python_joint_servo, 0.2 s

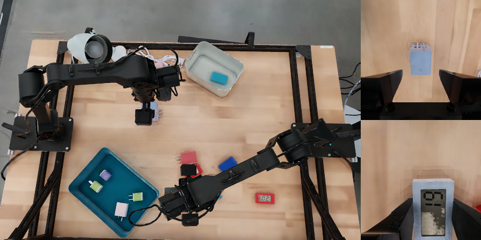R joints 28 135 110 -56 3 23, -208 -14 30, -1 17 -98, 100 5 0, 33. L joints 15 107 90 -73 1 14, 80 117 129, 0 0 -100, 100 -1 0, 65. Camera -229 -3 999, 28 1 -96, 2 -100 -1
right.servo_j([0.488, 2.353, 1.916, -0.975, 0.060, 0.407])
right.gripper.move(0.033)
left.servo_j([0.256, 1.872, 1.578, -1.268, 0.009, 0.248])
left.gripper.move(0.065)

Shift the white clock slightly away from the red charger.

right.servo_j([0.490, 2.366, 1.928, -0.976, 0.066, 0.452])
right.gripper.move(0.000)
left.gripper.move(0.066)
